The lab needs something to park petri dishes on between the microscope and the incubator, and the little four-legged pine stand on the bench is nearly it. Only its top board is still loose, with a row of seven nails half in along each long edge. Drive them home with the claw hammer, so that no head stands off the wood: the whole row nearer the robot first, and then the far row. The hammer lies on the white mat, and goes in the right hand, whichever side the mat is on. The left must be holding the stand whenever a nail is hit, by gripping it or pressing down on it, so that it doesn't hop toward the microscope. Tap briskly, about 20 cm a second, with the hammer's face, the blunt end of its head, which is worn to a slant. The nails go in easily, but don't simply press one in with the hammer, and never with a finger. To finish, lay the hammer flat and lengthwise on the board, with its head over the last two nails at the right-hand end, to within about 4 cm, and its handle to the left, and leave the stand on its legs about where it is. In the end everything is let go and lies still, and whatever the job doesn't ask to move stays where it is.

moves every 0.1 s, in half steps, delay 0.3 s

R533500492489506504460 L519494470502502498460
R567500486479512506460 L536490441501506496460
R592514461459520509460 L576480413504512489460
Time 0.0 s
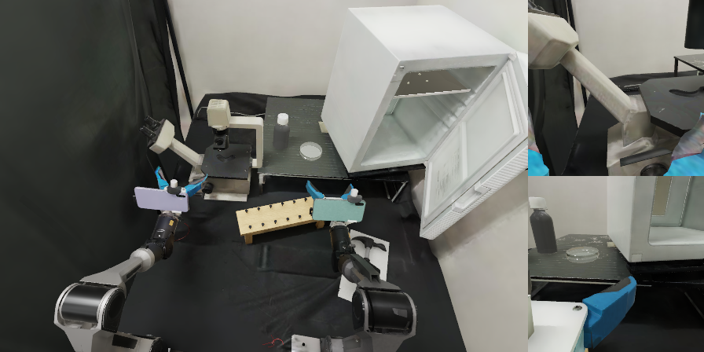C552 R567685392508506599600498492137 L435681403507504600599508493136

R601522443447522510466 L604466402507516484466
R594546412432528508479 L624468398507518481479
R587564389426534505493 L624476398504518477493
R575572364422538498500 L618498397498516478500
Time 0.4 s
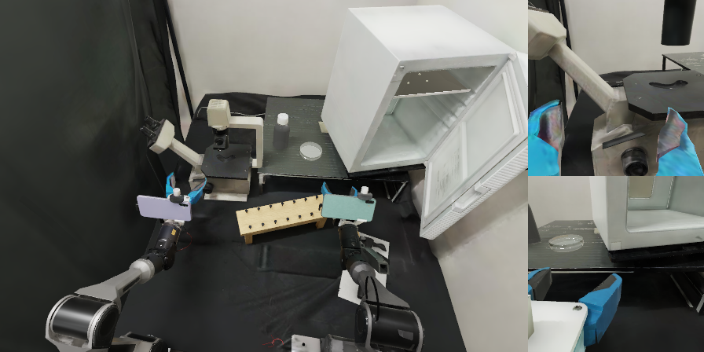C552 R577688388515522596599500485083 L443682393512505599599503488082

R571570353424542496500 L611514396492514479500
R562562348425544487500 L599540397485512484500
R552556348423540481500 L589558396480510489500
R537556369429532476500 L571578398475504498500
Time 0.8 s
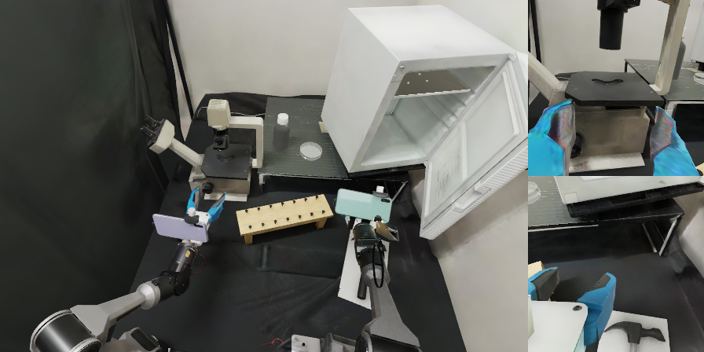C552 R590699369529560575595493469069 L466681376524504597597490476068

R527562389430526474500 L559592398473502507500
R517564424443516480500 L541612399471498520500
R511560451454510484500 L531620401472496527500
R510536476474506491500 L523618425477492533500
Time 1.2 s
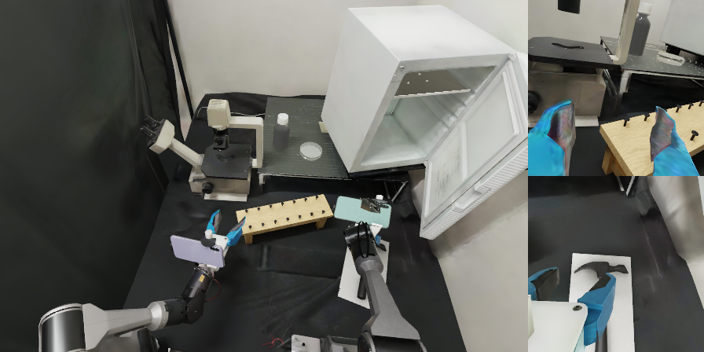C552 R596709346547580537586468460069 L482691358531514594594482471068

R508512488489504494500 L519612446484490535500
R509494496497502494500 L515584491491492526500
R510490498 L515560526497496517500
R510490498 L513528528499500506500
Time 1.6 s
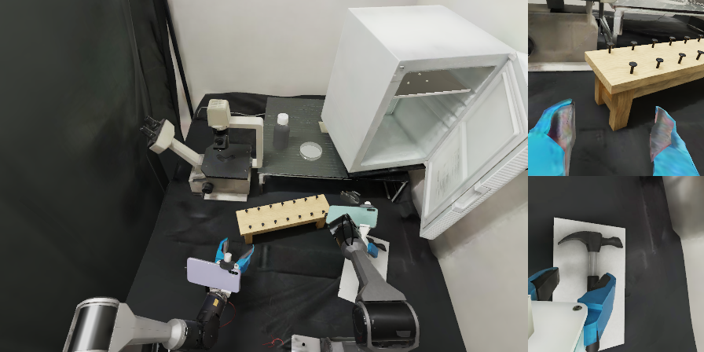C552 R597719338554583515582454465069 L488712343525534591597492476068

R508490497 L515512514
R506492497 L517500503
R504496497 L514500499
L514500499
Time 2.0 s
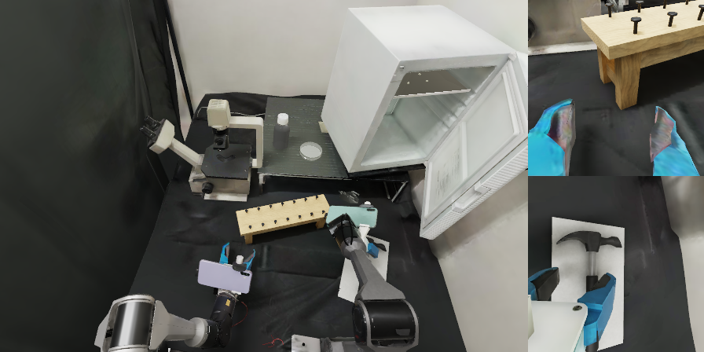C552 R597719338555582515581453465069 L488722345518539590598502479068

L514500499
L510500498
L506500499
hold
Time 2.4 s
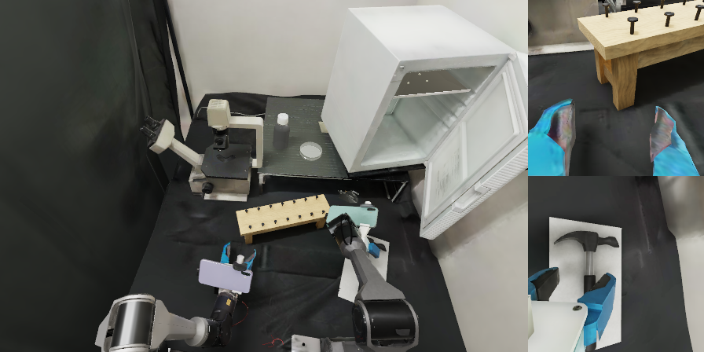C552 R598718338556582514580451465069 L489722345519539590598502478068

hold
hold
R503512485492500501477 L508508521
R507524472484500501477 L513518540
R512538467478500500490 L515522548
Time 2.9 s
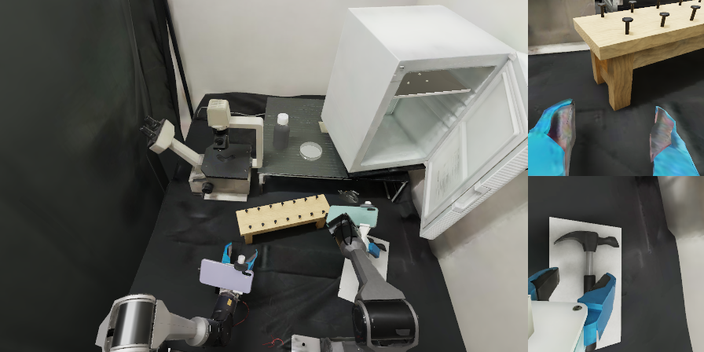C552 R598718338556582514580451465069 L490722345520539590597501478068

R516550467472502501500 L516520546
R517548472474502501500 L513514536
R517542481478502502500 L509510529
R512528490486502503500 L507506515500500500486
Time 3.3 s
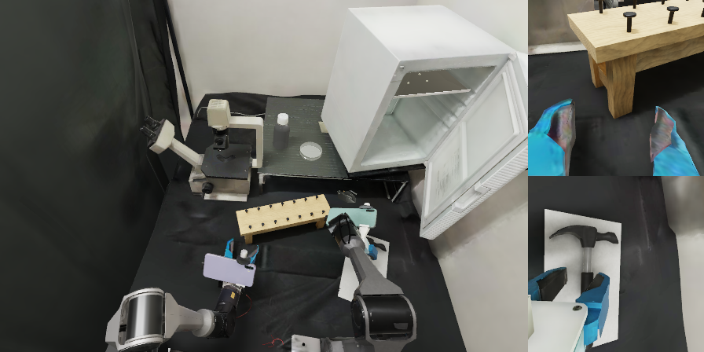C552 R599721335556582508580448469047 L491725351519539590598502478068

R511520494492502503500 L503502506500500500486
R505516495496500503487 L502500502500500500494
R501516494498500502487
R499516496498500502460 L500498500500500500460
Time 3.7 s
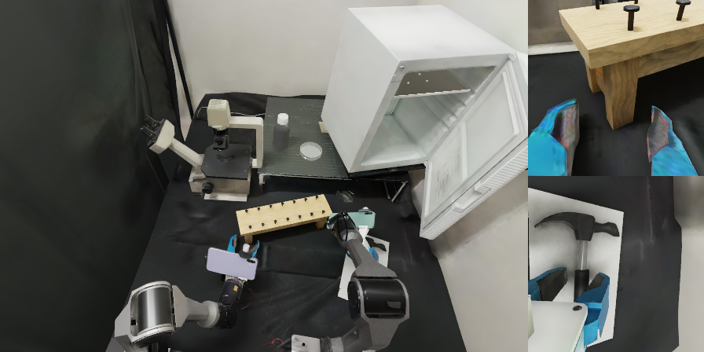C552 R602727333557582499580445474047 L493727355520539590598502478058

R499516496498500502465 L498498500500500500460
R501512494498500500480 L498498500500500500460
R501512494498500502480 L496500501500498500474
R501512494498498502480 L498500500500500500474
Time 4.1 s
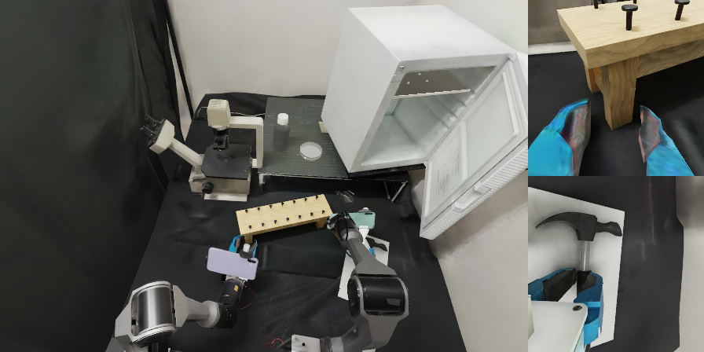C552 R602728333556583498580445474021 L493727355520539590598501478033

R501512494 L496500501500500500474
R501512494
R501510492
R501510492
R501510492
R498494498506504509490
R495480507513510516490
R492470512525516528490
R485462517535520538490
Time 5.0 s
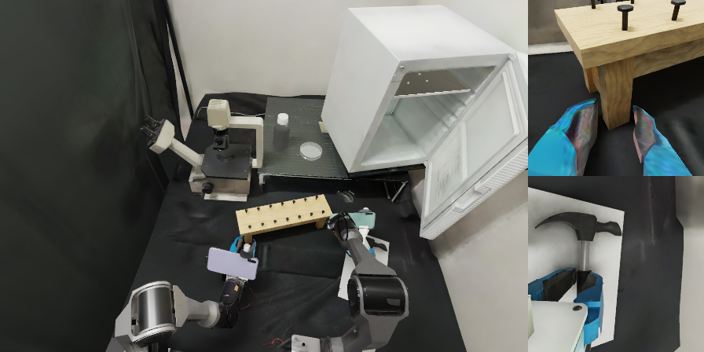C552 R602728333556583499580446474021 L493727355520539590597501478027

R482454522545524547490
R478450526552524550490
R479448532560522548490
R478448536564520547490
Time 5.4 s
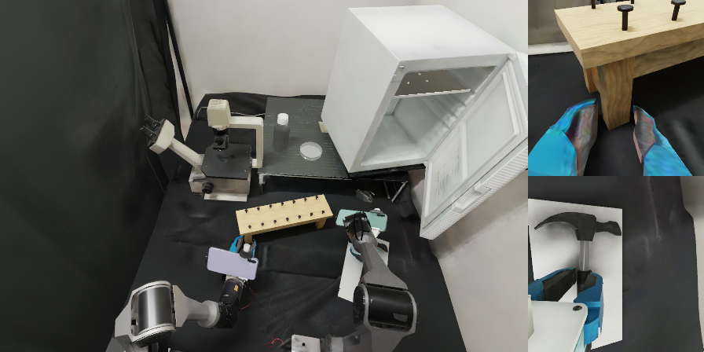C552 R601726333543590504584462460021 L493727355520539590597501478027

R479452540565520543490
R482452544566518541490
R482456546566518539490
R484460546565518535482
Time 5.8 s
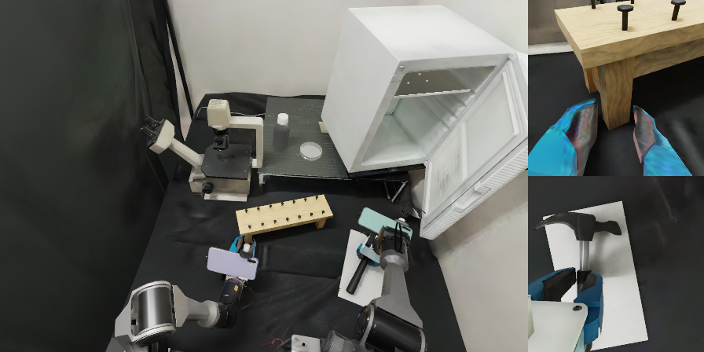C552 R598722334518595524581500442021 L493727355520539590597501478027

R484472537563516533500
R485478531561516532500
R500500500500500500500
R500500500500500500500
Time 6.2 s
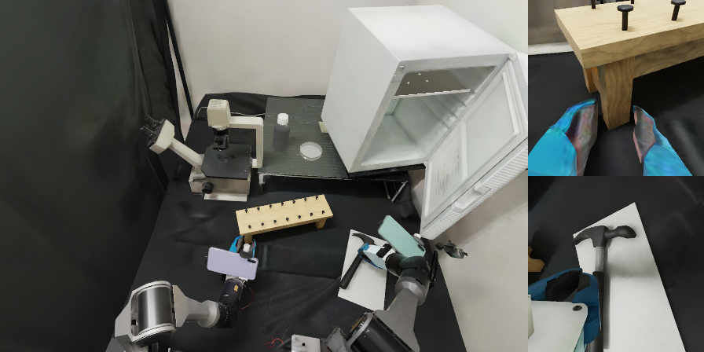C552 R594719339500584554570538440000 L493727355520539590597501477027

R506498497
R511492504504504499500
R506490509506504501500
R504490509504504501500
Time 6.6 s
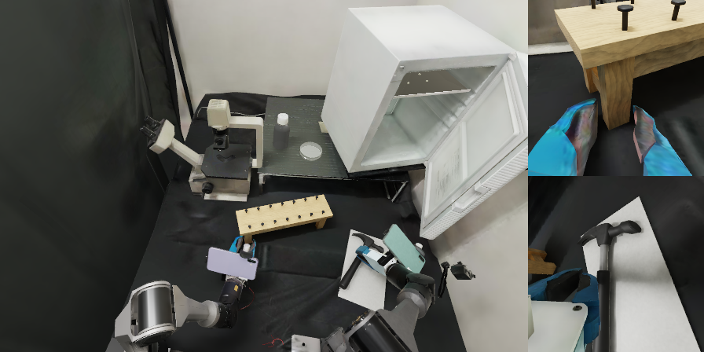C552 R593720339497579562565549442000 L493727355520539590597501477027

R504490509
R503492508
R503492508
R503492506
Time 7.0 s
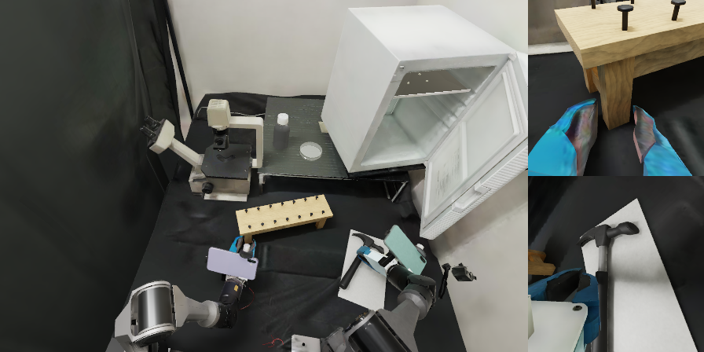C552 R593720339497578562566549442000 L493727355520539590597501477027

R503494504
R502496502
R502496502
R504498501493500493540
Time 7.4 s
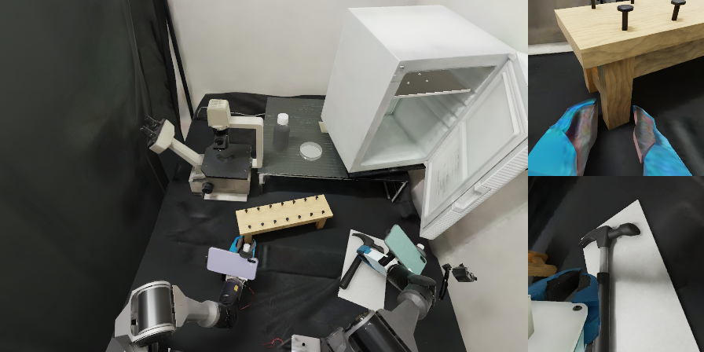C552 R593719339497578563565550442000 L493727355520539590597501477027

R504500501483498487540
R506500501472496479540
R508500499465494474530
R509500496462494470516
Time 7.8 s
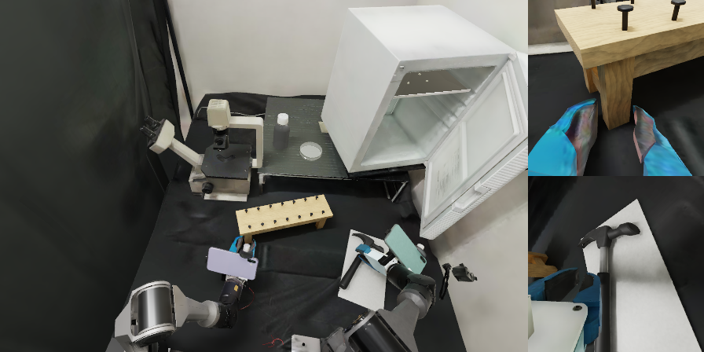C552 R593719340498579562564548441022 L493727355520539590597501477027

R513500494460496469505
R515504493453496464500
R515508491444494461500
R516510485442494462500
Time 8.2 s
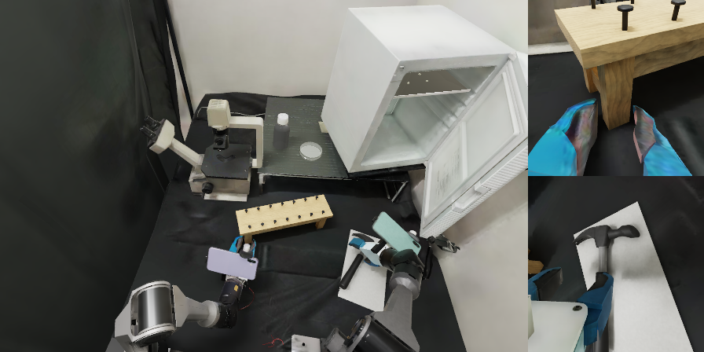C552 R593719340507589546572527436061 L493727355520539590597501477027

R519508482442496462500
R517504483451496466500
R518500485460498471500
R516498487474498480500
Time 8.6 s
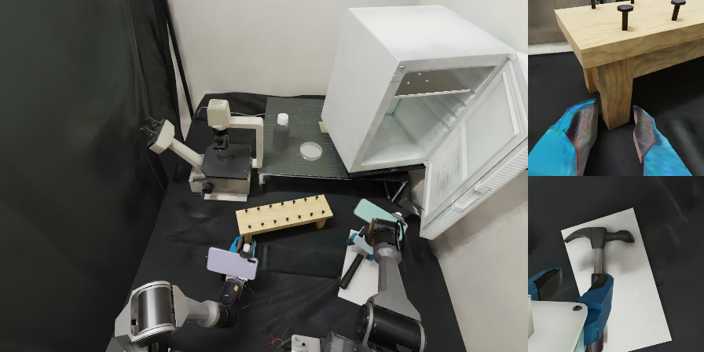C552 R594720341523595520577495436061 L493727355520539590597501477027

R514498487486498488500
R512498488493498493500
R511496492495498495500
R510496490495498495500
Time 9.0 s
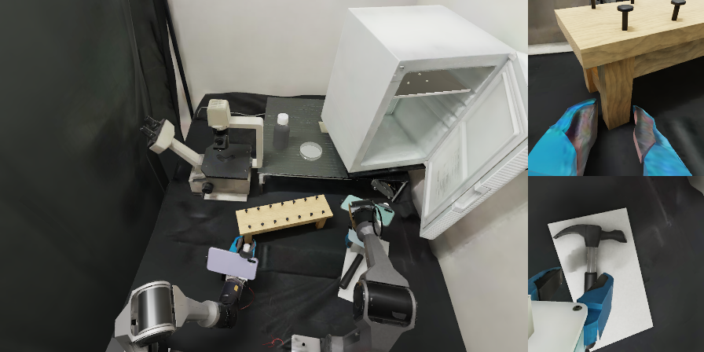C552 R595721340535594503576474441061 L493727355520539590597501477027

R510498490495498495500
R509498494495498497500
R506498497
hold
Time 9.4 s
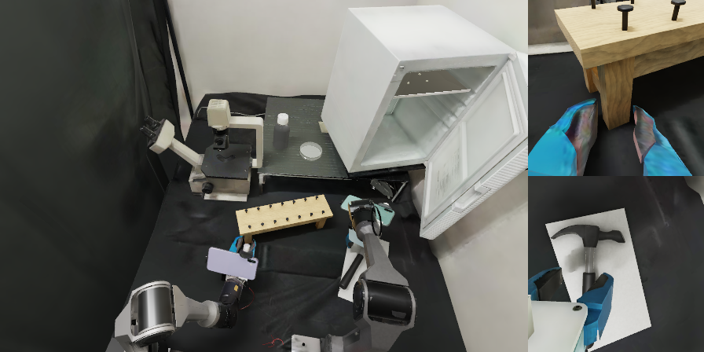C552 R595720339536593502576472441061 L493727355520539590597501477027

hold
hold
hold
R493512493496500499483
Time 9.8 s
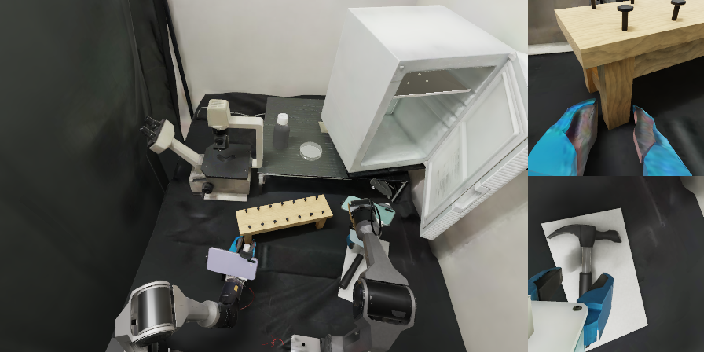C552 R596720339537593501575471441061 L493727355520539590597501477027

R485524484490500500483
R486536480484502501491
R491546475480502502500
R498540480480504502500
R504530487484504501500
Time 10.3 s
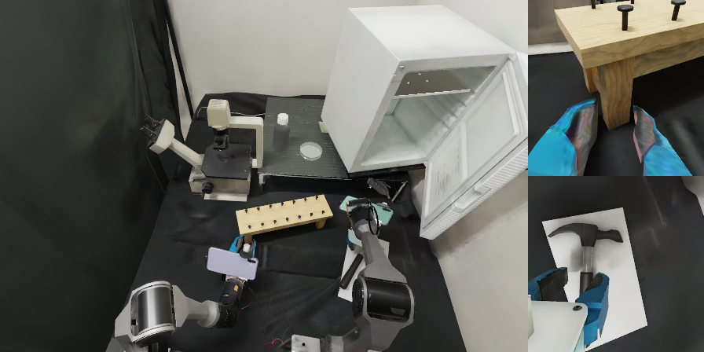C552 R595722339538593499576469443045 L493727355520539590597501477027

R503522493492502499486
R502518498496502501486
R500512498500502500490
R500508500
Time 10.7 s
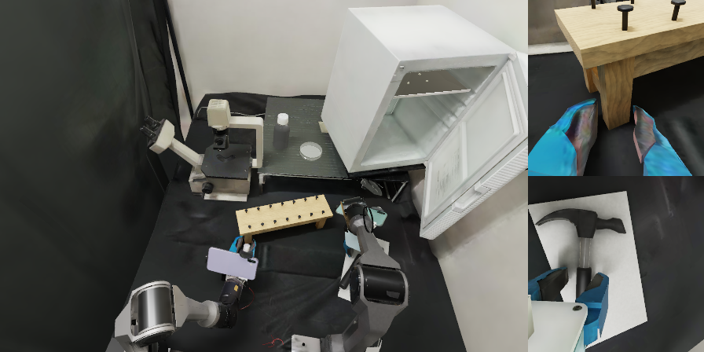C552 R595728336537592489576463446040 L493727355520539590597501477027

R500504500
R498504500
R498506500
R498506500
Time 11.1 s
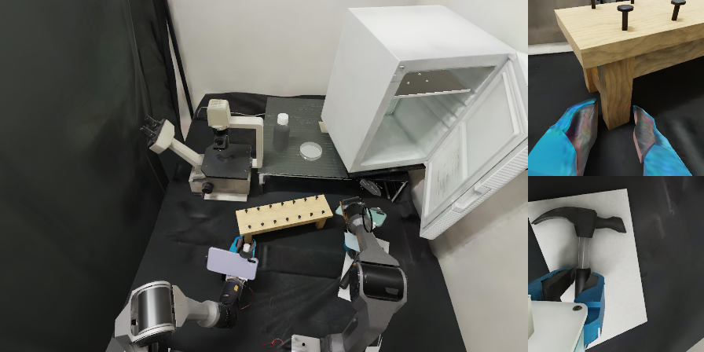C552 R595729335537592487576462447027 L493727355520539590597501477027

R500504500500500500473
R500502500500500500473
R498502500500498500478
R498502500500498500478
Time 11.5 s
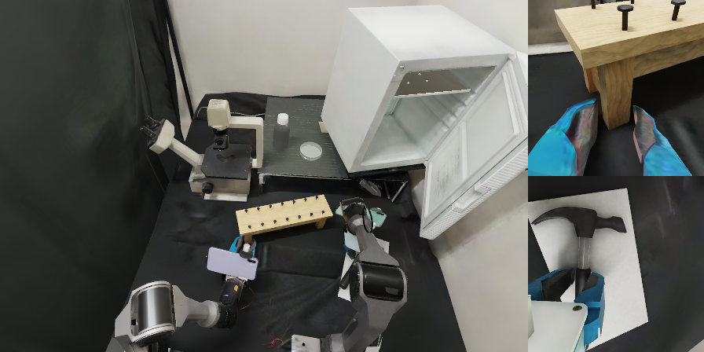C552 R595729335537592488575463446025 L493727355520539590597501477027

R498502498500500500478
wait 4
R500490502509502506490
R499478508518506511490
R497468515534512520490
R494460523546516528490
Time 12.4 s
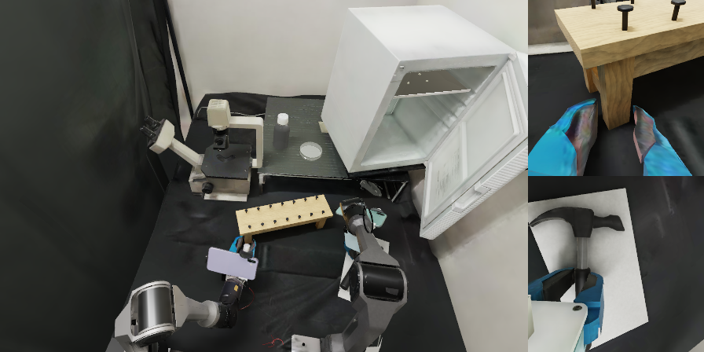C552 R595729335537592488575463445023 L493727355520539590597501477027

R491454528557518532490
R492450534565520535490
R493450538571518534490
R496450545575518533490
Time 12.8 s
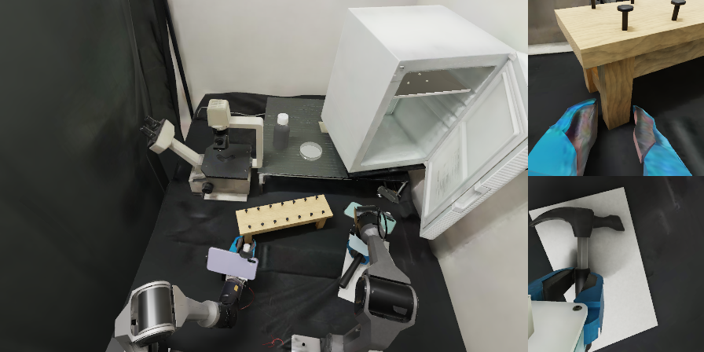C552 R594727336526597502575481436023 L493727355520539590597501477027

R496454547570514530490
R496456547565514525490
R498458547561512521490
R502462542558512520490
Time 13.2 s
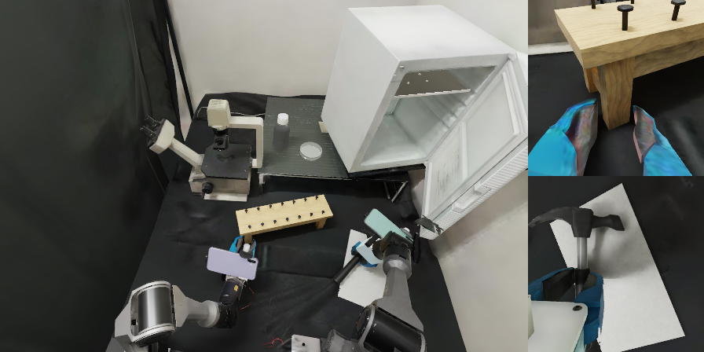C552 R592725337508594532568519429023 L493727355520539590597501477027

R503466540557510520490
R503470538555510521490
R501474536555508521490
R496478535557506522490
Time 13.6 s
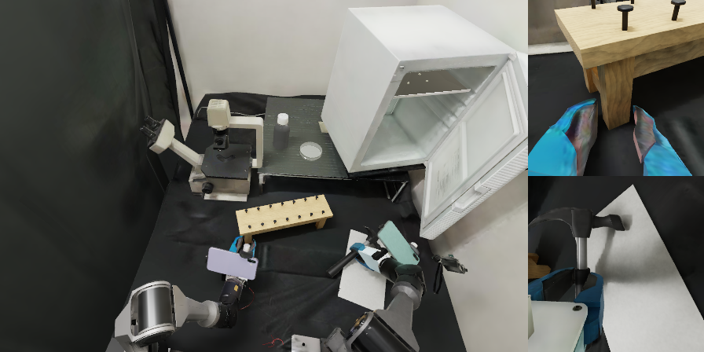C552 R591723341498581559559548435023 L493727355520539590597501477027

R492484532555504523490
R491488528551504521490
R492492524542504517490
R493496518533502514490
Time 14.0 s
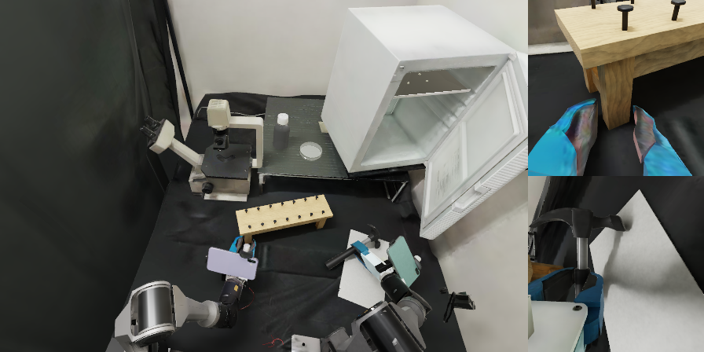C552 R591721345494561579549571449023 L493727355520539590597501477027

R496496511520502509490
R499496506511500504490
R501498504
R503498504
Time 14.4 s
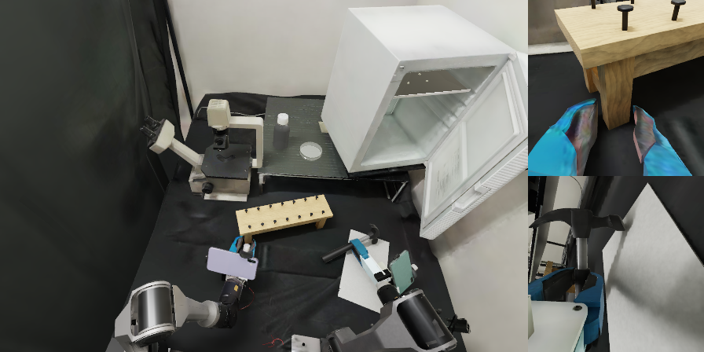C552 R590720348492541591541584465023 L493727355520539590597501477027

hold
hold
hold
hold
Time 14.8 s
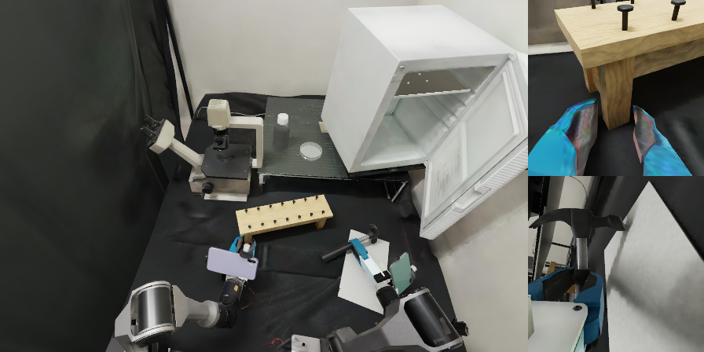C552 R589720348491539592540586467023 L493727355520539590597501477027

hold
hold
hold
hold
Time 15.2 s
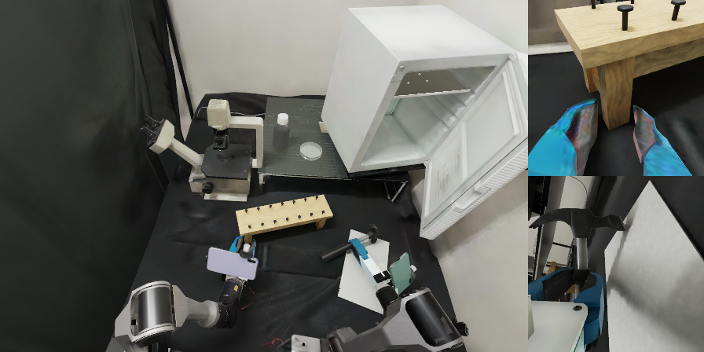C552 R589720349491538592540586468023 L493727355520539590597501477027

R505504495500504502507
R508508486499508504500
R508508478499512506514
R513508469497518507500
R515504469497520507507
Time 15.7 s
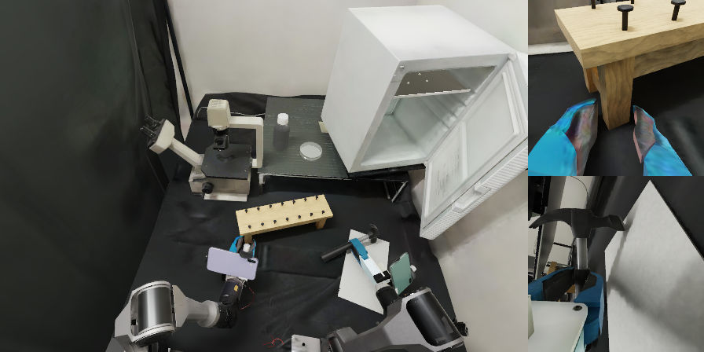C552 R589720349491538592540586469023 L493727355520539590597501477027

R517494472499520504500
R519496472493520505506
R523498469489520506506
R524500455479524510506
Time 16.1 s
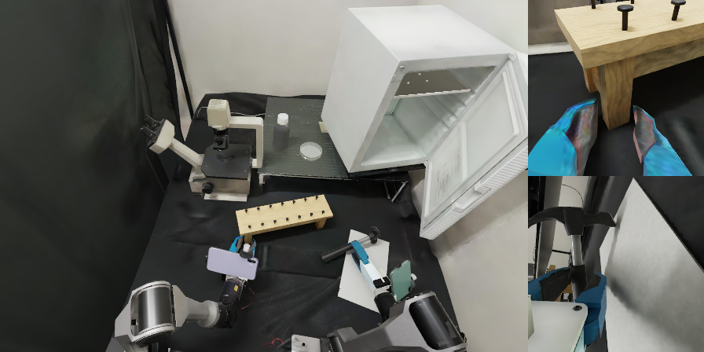C552 R590721345496539592532588465036 L493727355520539590597501477027

R519504440471528509500
R516508434456528516505
R513504439447524522500
R510498466440516519510
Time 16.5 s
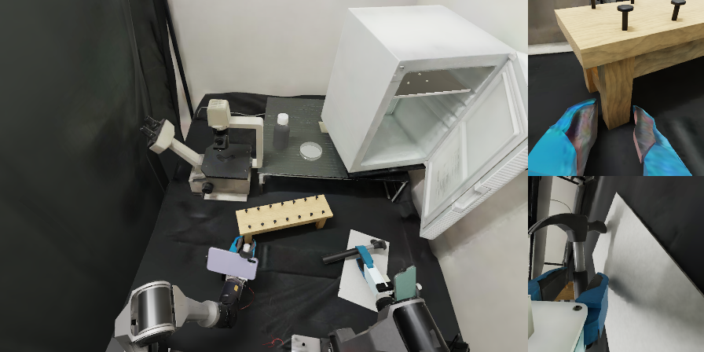C552 R594722339506547588525585453043 L493727355520539590597501477027

R512494486453512511509
R511488502454508506505
R513484506465506500500
R517484505481508497500
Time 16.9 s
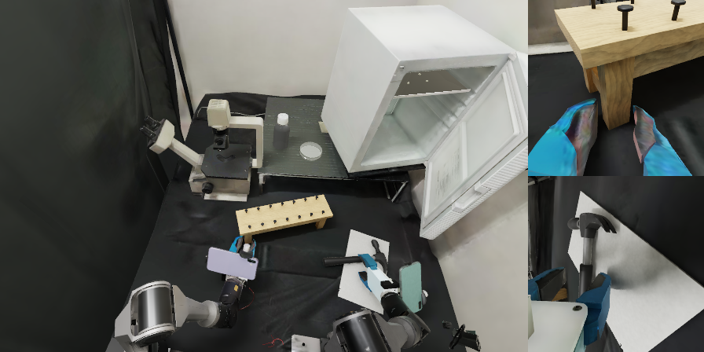C552 R594724331506572569512568428053 L493727355520539590597501477027

R516490501493506495500
R515490503
R515486505503502495500
R515486505503502495500
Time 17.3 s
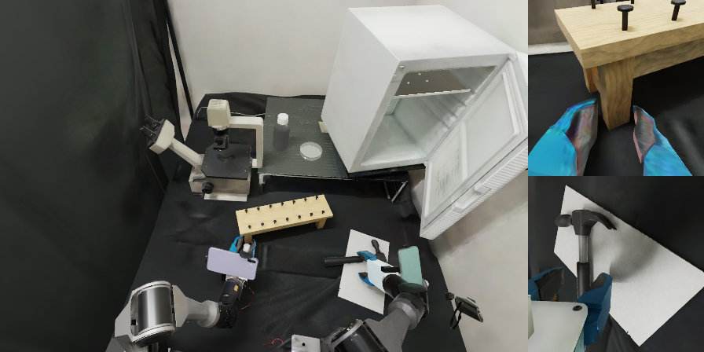C552 R594724331504584554509554416056 L493727355520539590597501477027

R513488506503502495500
R511488506
R509492504
R505492503
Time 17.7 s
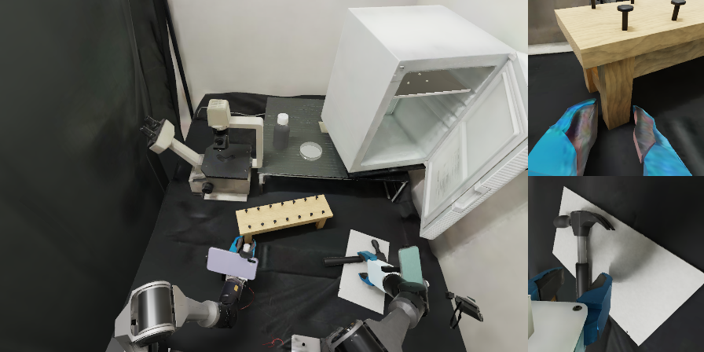C552 R594724330504584554509553416056 L493727355520539590597501477027

R502494502
R502496502
hold
hold
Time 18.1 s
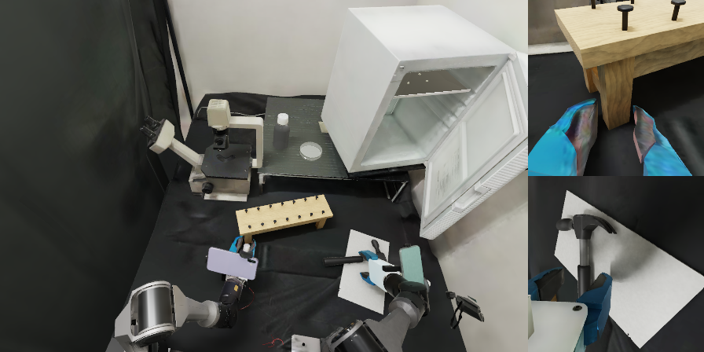C552 R595723331505584554509553416056 L493727355520539590597501477027

hold
hold
R494498511493494495500
R487496521486490490500
